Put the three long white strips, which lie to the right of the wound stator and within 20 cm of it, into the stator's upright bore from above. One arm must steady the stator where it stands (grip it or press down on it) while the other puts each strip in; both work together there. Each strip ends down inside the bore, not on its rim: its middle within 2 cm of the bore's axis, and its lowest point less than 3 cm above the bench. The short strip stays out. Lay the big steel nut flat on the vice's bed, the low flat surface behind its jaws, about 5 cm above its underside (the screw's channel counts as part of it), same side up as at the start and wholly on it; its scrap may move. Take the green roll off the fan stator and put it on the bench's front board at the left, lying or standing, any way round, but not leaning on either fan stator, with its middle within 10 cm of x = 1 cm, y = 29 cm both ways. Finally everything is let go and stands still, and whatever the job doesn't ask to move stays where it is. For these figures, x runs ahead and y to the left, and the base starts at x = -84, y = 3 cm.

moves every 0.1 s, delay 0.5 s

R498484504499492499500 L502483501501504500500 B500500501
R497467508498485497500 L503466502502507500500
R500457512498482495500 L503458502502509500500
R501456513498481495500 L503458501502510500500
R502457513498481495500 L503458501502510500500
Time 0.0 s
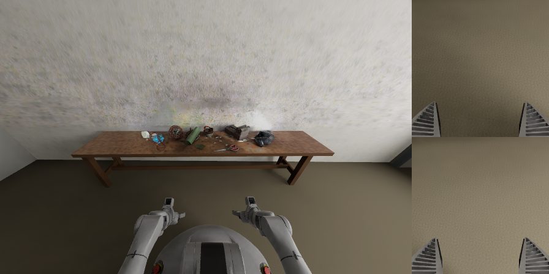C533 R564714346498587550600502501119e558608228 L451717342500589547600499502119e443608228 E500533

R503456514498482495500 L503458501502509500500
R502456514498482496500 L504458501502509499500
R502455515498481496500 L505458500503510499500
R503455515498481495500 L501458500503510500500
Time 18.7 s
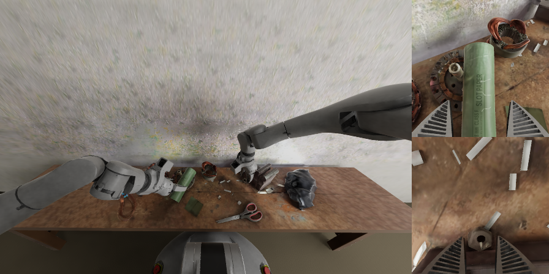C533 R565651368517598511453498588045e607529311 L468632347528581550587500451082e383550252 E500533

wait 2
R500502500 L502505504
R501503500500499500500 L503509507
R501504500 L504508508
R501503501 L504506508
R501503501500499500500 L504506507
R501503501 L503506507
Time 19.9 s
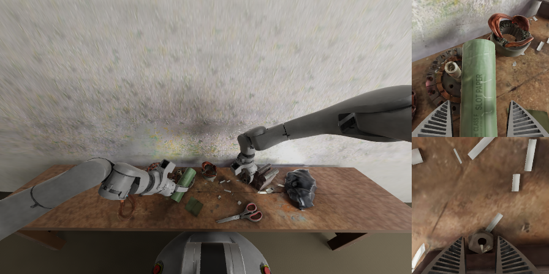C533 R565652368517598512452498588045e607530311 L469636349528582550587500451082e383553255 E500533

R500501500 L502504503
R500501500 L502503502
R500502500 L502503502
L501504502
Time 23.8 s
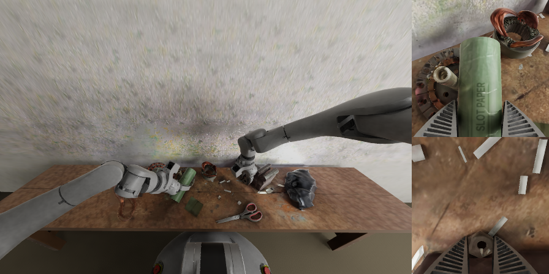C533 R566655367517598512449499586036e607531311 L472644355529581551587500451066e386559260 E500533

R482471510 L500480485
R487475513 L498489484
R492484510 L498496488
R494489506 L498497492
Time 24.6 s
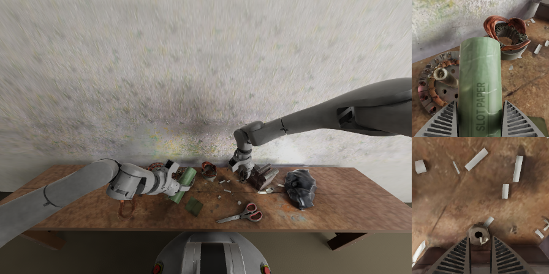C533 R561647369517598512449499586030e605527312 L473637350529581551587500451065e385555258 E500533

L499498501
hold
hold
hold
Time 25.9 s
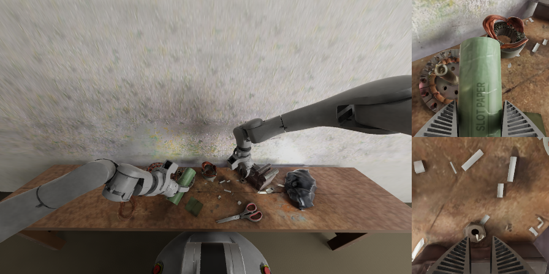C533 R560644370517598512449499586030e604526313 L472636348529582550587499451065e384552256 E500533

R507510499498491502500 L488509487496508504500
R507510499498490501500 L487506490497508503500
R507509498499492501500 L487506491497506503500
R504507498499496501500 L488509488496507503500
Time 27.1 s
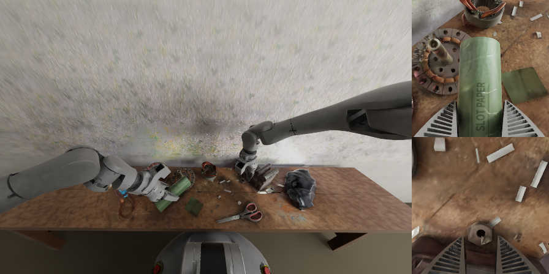C533 R564651370510599510429499571045e610527309 L462639339533588533568502427065e381539254 E500533

R500505498 L490509490497507503500e500504499
R500505499 L491507492497506502500
R501505499 L491506493498506502500
R501504499 L492505496499504502500e500505498
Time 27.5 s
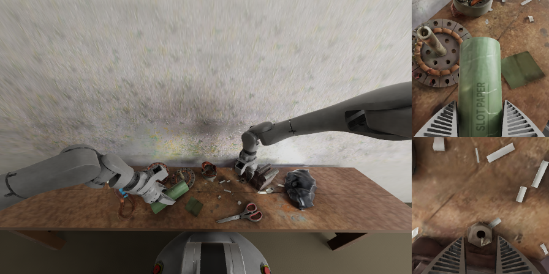C533 R564651370510599510429499571045e609527309 L458641336533590528560502420065e381536254 E500533

R501504499 L494507494498505502500e500508500
R501504499 L496505494498506502500
R500505498 L494503498498506502500
R500504498 L492505497498506502500
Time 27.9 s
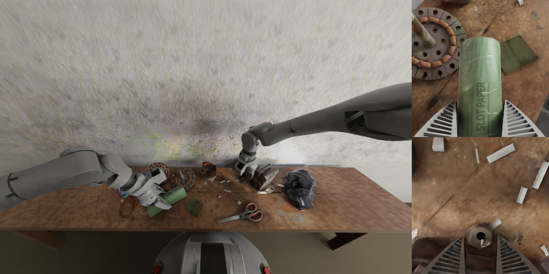C533 R564652370510599510429499571045e609528309 L455644333532592521551502414065e382535254 E500533

R501503499 L492503500499506503500e500506502
R501503500 L495503498499504502500e499515499
R501503500 L500499501
R501503499 L497502500
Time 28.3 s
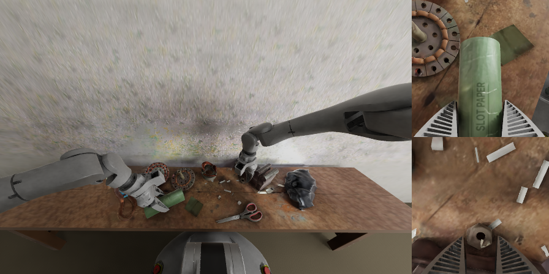C533 R564653370509599510429499571045e609528309 L453646330531594516544501410065e382535255 E500533

R501503499 L496505496
R501502499 L497505496e500519492
L497505497e500522492
R501502500 L501504496
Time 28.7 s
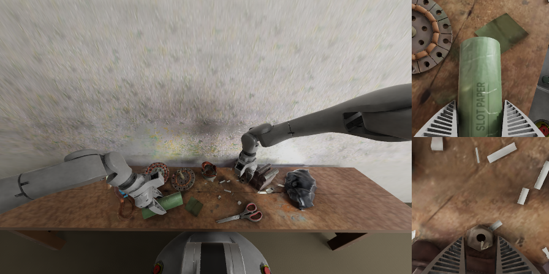C533 R564653370510599510429499571045e609529309 L451648329530595512537500407065e382536256 E500533

R500502500 L499503497
L498503498
R500501500 L499504499e501514497
L499504500e501516497
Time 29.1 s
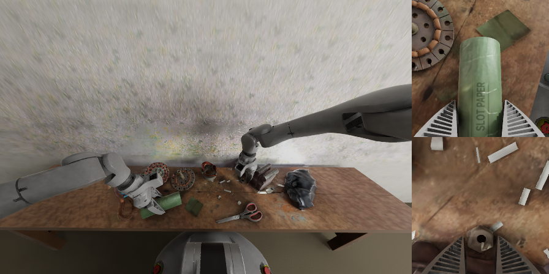C533 R564654370510599510429500570045e609529309 L449648329529595513537501407065e382539254 E500533

R501501500 L502503499
R500501500 L500503499
R500501500 L499504499
R500501500 L498504499e501511498
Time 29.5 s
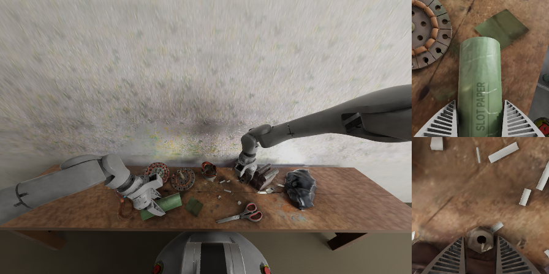C533 R564654369510599510429500570045e609529310 L449649328530595512538500407065e382542252 E500533

R500501500 L498504499e502512497
R500501500 L501504498
R500501500 L500504498
R500501501 L499504498
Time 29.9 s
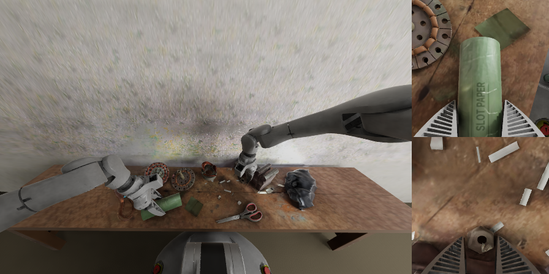C533 R564655369510599510429500570045e609529309 L449650328530595512537500407065e382546251 E500533

L499504498
L499504498
L499504498
L499504498
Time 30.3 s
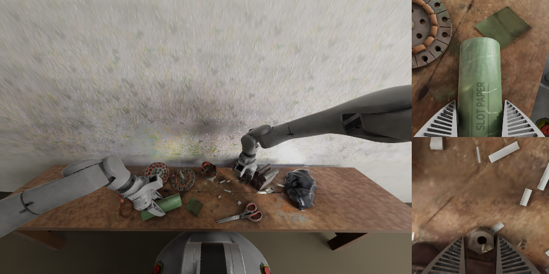C533 R564655369510599510429500570045e609529310 L449651328530595513537501407065e382548250 E500533

L499503498
L499503498
L499504498
L499504498
R500501500 L499504498
L499503498
R500500500 L499503498
L499504498
R500499500 L499504498
R500498499 L499504498
L499503498
L499503498
L499503498
L499504498
L499504498
L499503498
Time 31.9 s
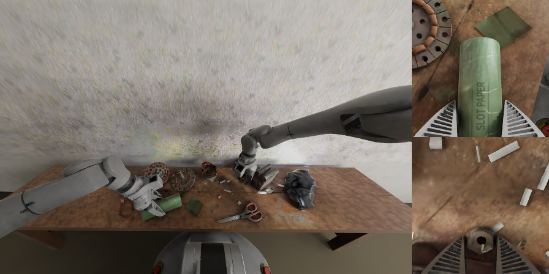C533 R564655369510599510429500570045e609530310 L449651329530595513537501407065e382548251 E500533

L499503498
L499504498
R501501500500500500494 L499504498
R501501500500500500494 L499504498
R500501500500500500488 L499503498
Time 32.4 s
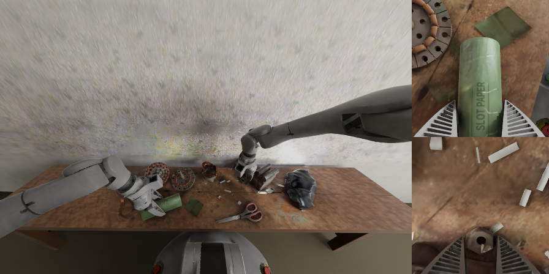C533 R564655369510599510429499570045e609529310 L449651329530595513537501407065e382548251 E500533

R500500500500500500489 L499503498
R500500500500500500491 L499503498
R500500500500500500494 L499504498
R500500500500500500494 L499504497
R497495499500500500504 L499504497
R495489498 L499503498
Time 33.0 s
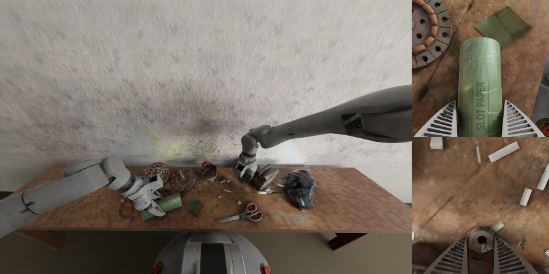C533 R564655369510599510429500570036e609529309 L449651329530595513537501407065e382548251 E500533

R490478507 L499503498
R486469517 L499503498
R482463526 L499504497
R482461527 L499504497
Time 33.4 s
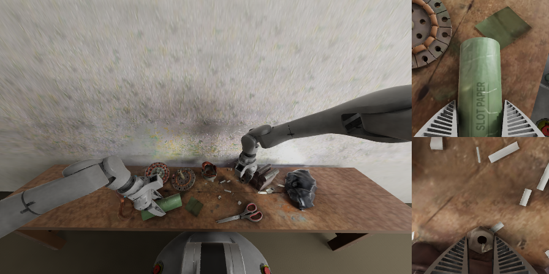C533 R564655369510599510429500570036e609529309 L449651329530595513537501407065e382548251 E500533

R487475518 L498503498
R494491507 L498503498
R497499501 L499503497
R497499501 L499503498
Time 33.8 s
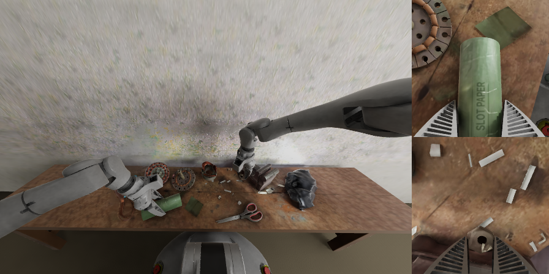C533 R561646372510599510430500571036e607526311 L449651329530595513537501407065e382548251 E500533

R497499500 L498504498
R497499500 L498504497
R498499500 L499503497
L499503498
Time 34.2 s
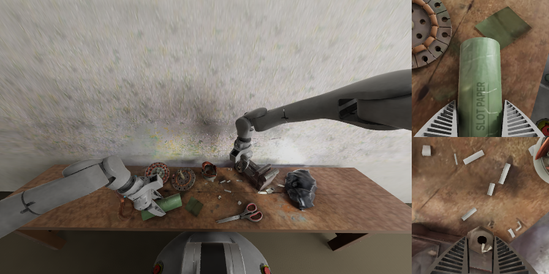C533 R557638378510599510429500571036e604523313 L449651329530595513537501407065e382548251 E500533

L498504498
L498504497
R503501505 L499503497
R506501510 L498503498
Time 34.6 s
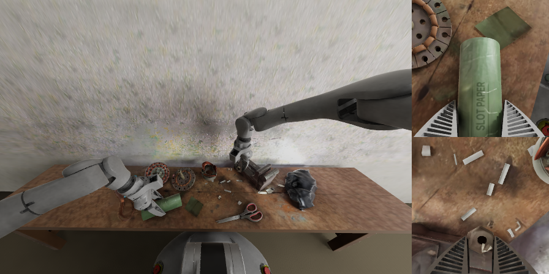C533 R557638378510599510429500571036e604523313 L449651329530595513537501407065e382548251 E500533

R508502513 L498504498
R506503508 L498503498
R507504507 L498503497
R507504509e494496503 L498503498
R508503510e493496504 L498504498
R507500512 L499504498
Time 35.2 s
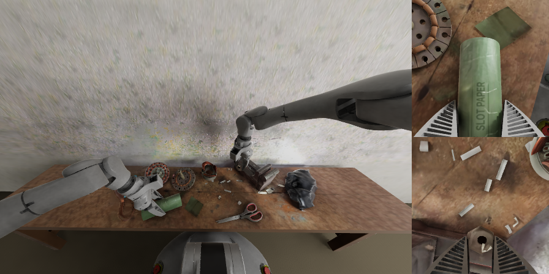C533 R558637381510599511429499571036e603523313 L449651329530594513537501407065e382548251 E500533

R504500507 L499504497
R504503504 L498503497
R505504504 L498503497
R506504506 L498504497
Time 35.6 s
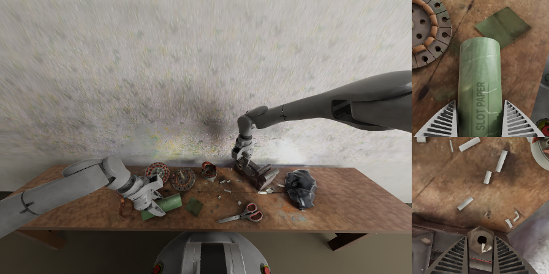C533 R561638384509599510429500571036e602524314 L449651329530594513537501407065e382548250 E500533

R505504505 L498504498
R504504504e495497503 L498503498
R504503504e495496503 L498503497
R504500507 L498504497
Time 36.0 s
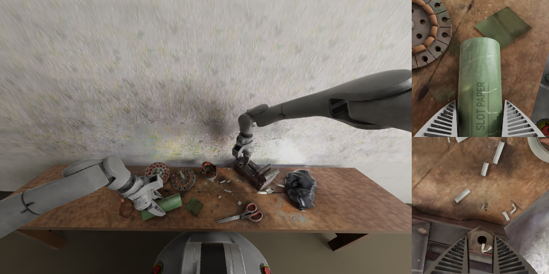C533 R562638387510599511429499570036e601523315 L449651329530594513537501407065e382548251 E500533

R503500505 L498504498
R504503502 L499503498
R504504502 L499503498
R504505502 L498504497
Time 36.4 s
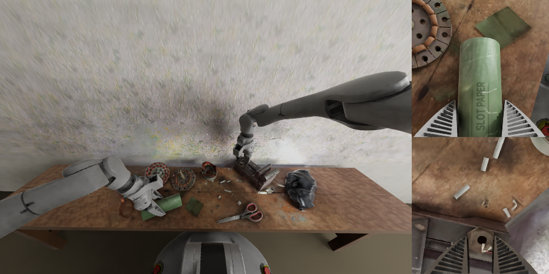C533 R564639389509599510429500571036e599524315 L449651329530594513537501407065e382548251 E500533

R503505501 L498504497
R503505501 L498503497
R503505501 L498503497
R503505501e496498502 L498504498
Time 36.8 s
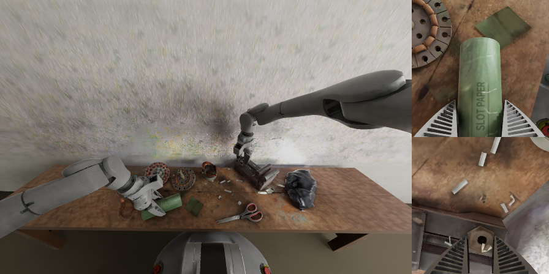C533 R565638391509599511429499570036e599523316 L449651329530594513537501407065e382548251 E500533

R502504501e496497502 L499504498
R502501502 L499504497
R501502502 L498503497
R502504501 L498503497
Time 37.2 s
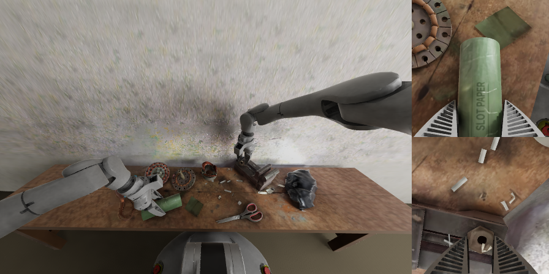C533 R565639392510599510429499571036e598524316 L449651329530594513537501407065e382548251 E500533

R502505500 L498504497
R503506499 L498504498
R503507499 L499503498
R503507499 L499503497
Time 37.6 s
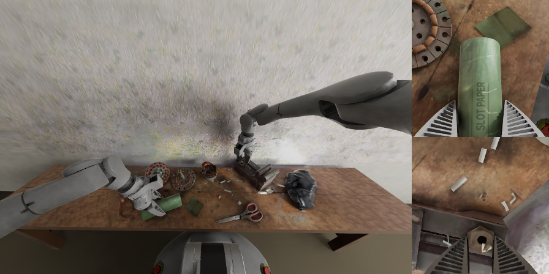C533 R565640392509599510429499570036e597524317 L449651329530594513537501407065e382548251 E500533

R503506498 L498504497
R503505498 L498504497
R503504499 L498503497
R503504499 L498503497
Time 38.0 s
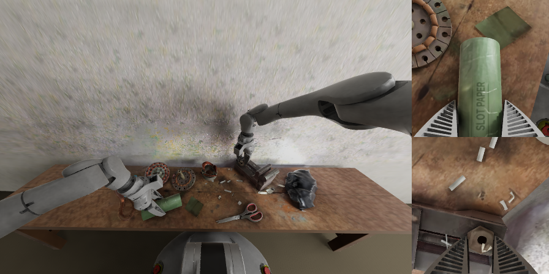C533 R565640393509599511429499570036e597524317 L449651329530594513537501407065e382548250 E500533

R503504499 L498503498
R503503499 L498503498
R502502500 L498504498
L498504497
L499504497
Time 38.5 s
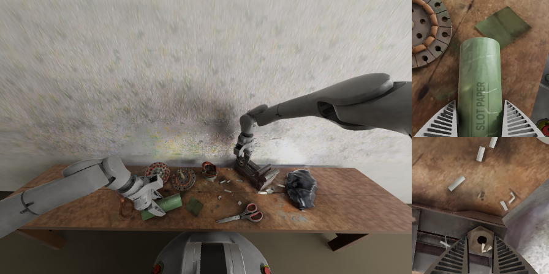C533 R565641393509599511429499571036e597524317 L449651329530594513537501407065e382548250 E500533

L499503497
L498503497
R500500500500500500514 L498504498499500501523
R500500500500500500511 L498504498499500501523
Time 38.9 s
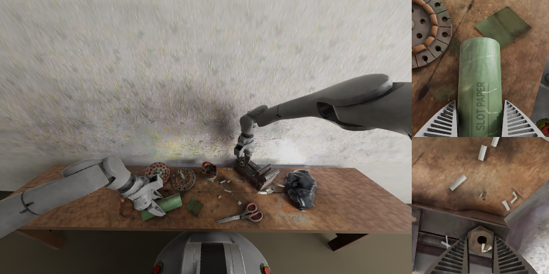C533 R566641392510599510429500570035e597525317 L449651329530594513537501407065e382548251 E500533

R500500500500500500507 L498502499499499500514
L498501500
hold
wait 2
R500498500 L501494501
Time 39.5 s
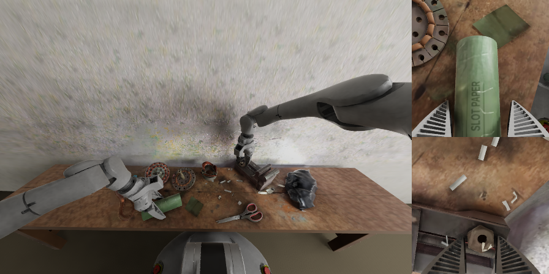C533 R566642392510599510429500570045e597525317 L449652328530595512537500407085e382548251 E500533

R500497499 L502488502
R500495500 L503484503
R501494500 L503484503
R501493500 L503484503
R501494500 L503486503
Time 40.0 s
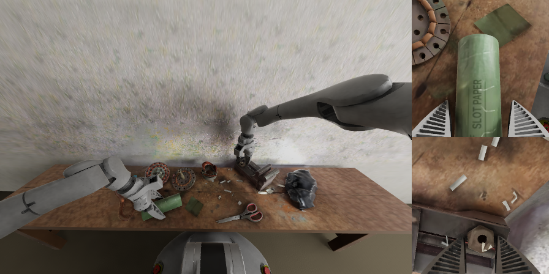C533 R566642392510599510429500570045e597525317 L449652328530595512538500407086e382548251 E500533

R500494500 L505486504
R500494499 L506486505
R500493499 L507486506
R500493499 L507486506
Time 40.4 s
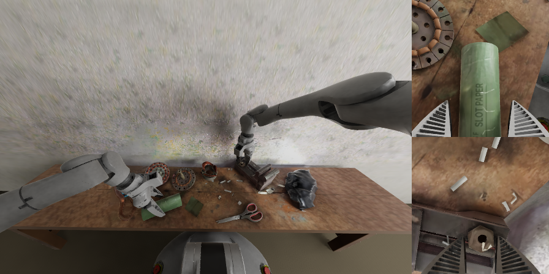C533 R566641392510599510429500570045e597524317 L449647329530595512538500408086e382547252 E500533

R500493499 L507485507
R500495499 L506487506
R499495497 L507488507501503498495
R498495495e500489500 L509489508501505496495
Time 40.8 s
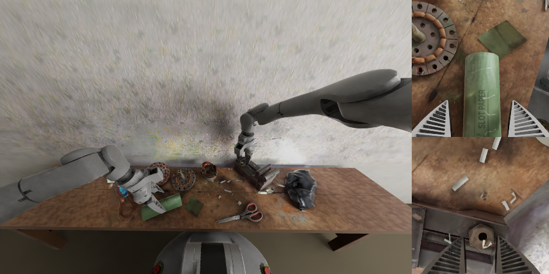C533 R566638392510599511429500570045e598522316 L451642330530595512538500408086e382545254 E500533

R498494495e500488499 L510490509501505495492
R496492498 L509490509501504495492
R497495499 L507494505500503496492
R497498496 L508494505500503497492
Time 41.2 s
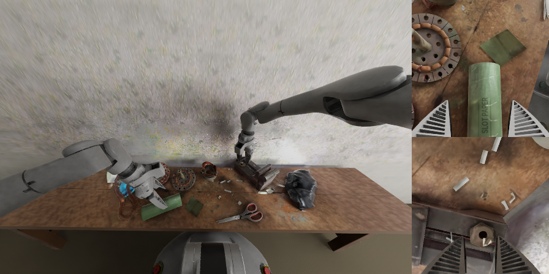C533 R566637391510599511429500570045e598521316 L453637333530595512538500407085e382544257 E500533

R496499493 L510492506500503497492e500495507
R496499491 L511489510501503496492e500494508
R496499492 L509489512502503497492
R496499492 L509490511501503497492
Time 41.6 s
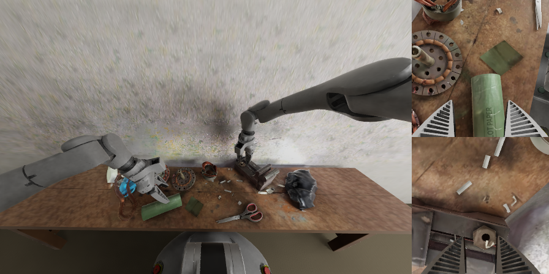C533 R565635389510599510429500570045e598518316 L456634335535593511533499405075e382543258 E500533

R496499492 L510490509501503497492
R497500492 L510489511501503497492
R497500492 L510490510501503496492
R496500492 L510488513502503496492
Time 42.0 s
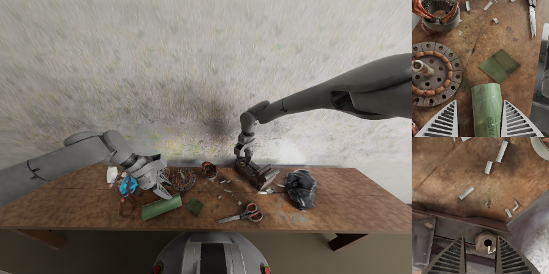C533 R564635386510599510429500570045e599516315 L459631337540591509529497404063e382542260 E500533

R496500492 L510490511501503497492
R496500491 L511489510501503497492e501495510
R497500492 L509488511502503497492e501493508
R497500494500502501500 L507489512502503497492
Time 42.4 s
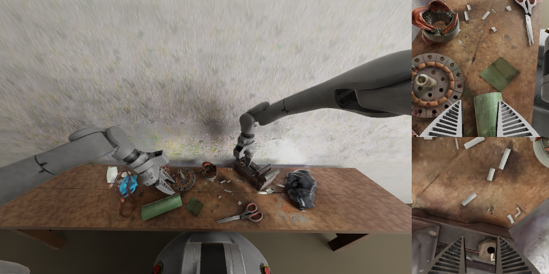C533 R563636383510599510429500570045e601515314 L463628341544589508525496403048e383542264 E500533

R497500494 L509490510501503497492
R497500494500503501500 L511489510501503497492
R497500494499503501500 L511489511501503496492e502495510
R497500494499503502500 L511489511501503496492e502493510
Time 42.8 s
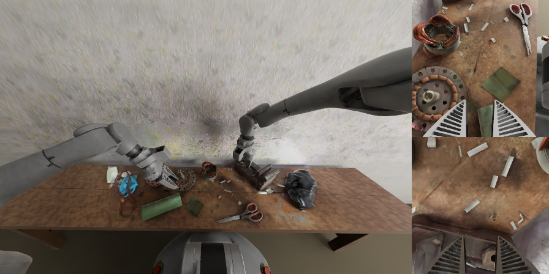C533 R561636379510599510429500570045e601514313 L467625343548587506521495402037e384543267 E500533

R497500495500503502500 L507488513502502497492
R497500496500506503494 L508488511502503497492
R498499497499509503494 L511491509501504496494
R497499498498510504488 L511491511501504496495
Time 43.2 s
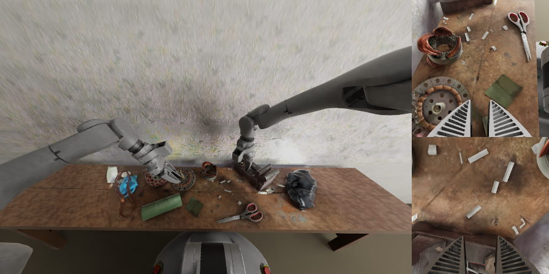C533 R560637376509599510430499572045e602513313 L470621347552585505517495402022e385543271 E500533

R496500498498508504488 L510492509501503496495e502493510
R498501497498510504488 L511494510501504496500e502491510
R498501497498512505488 L508493514502504496500
R498501498499512506491 L510493514502503496500
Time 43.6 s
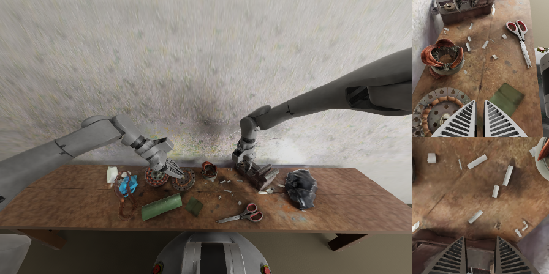C533 R559637374507599508435498576041e604513312 L473618351556583504513496401009e385542274 E500533

R498501498499512506500 L511500511501503496500
R497501497498512506500 L512503510501504496500
R497501498498512505500 L512504509501504496500e505496513
R498501499498512505500 L511505508501504496500e505494513
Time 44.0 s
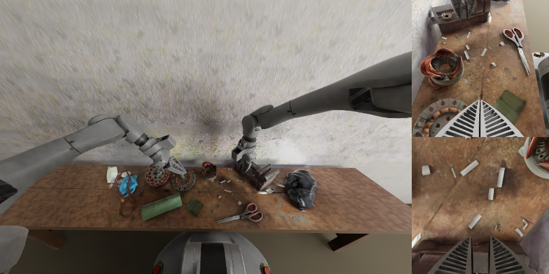C533 R559637373503600506444497583024e605514311 L477617353559580501509495401000e387541278 E500533

R498500500498512506500 L507501514502503496500
R498500500498512506500 L509503512501503496500
R498501500498513505500 L511507508501504496500
R498501499498513505500 L511507508501504495500e507499513
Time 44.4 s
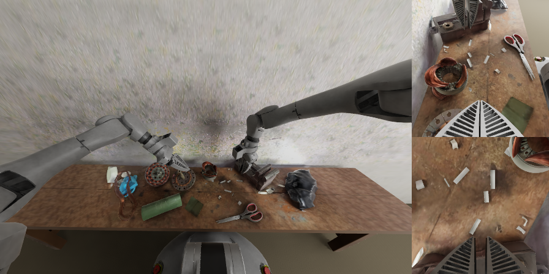C533 R558638372497600504459495591014e608516310 L480616358564577500504496400000e389544282 E500533

R499501499498512505500e509511494 L510508508501504496500e507496514
R499500499498512505500e510512493 L508502514502503496500
R499502496498512506500 L510502512502504495500
R499502497498512506500 L510507508501504495500
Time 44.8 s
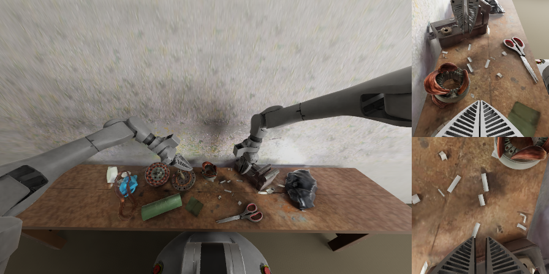C533 R557638371489599502476496597014e611519308 L484620362568573497499496400000e392544287 E500533

R498503497498510505500 L510508508501504495500e512501516
R497505496498508504500 L511509507500505495500e514499519
R496506495499507503500 L509502513502504495500
R497509497499505502500 L510501510502503496500
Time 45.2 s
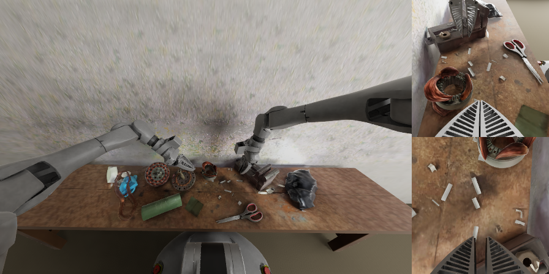C533 R557638372483599502493497600014e614522306 L488623365571570494494497400000e395545292 E500533

R498512498 L510505506501503497500
R498515499 L509507505500503497500e514498515
R496513499 L508506505500502497500e514495515
R496513500 L506500511
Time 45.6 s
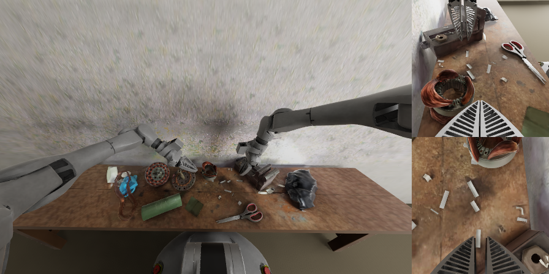C533 R556640370477597503506499600014e616525303 L491628367575565489488498401000e400547298 E500533

R497513501 L507501510
R497512501 L507505506
R497510501 L506505504
R496509501 L505504503e508494509
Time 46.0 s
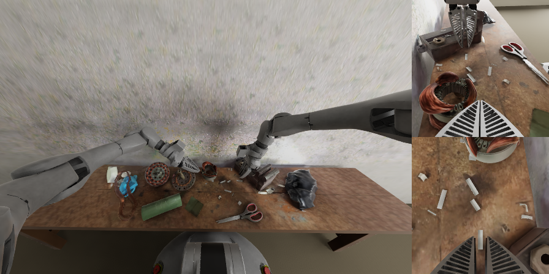C533 R557645369477597503510500600014e617527303 L494631369577562486484498401000e405548303 E500533

R496506501 L505505503e509492510
R497503501 L504500509
R497502502 L506500508
R497501502 L506503504
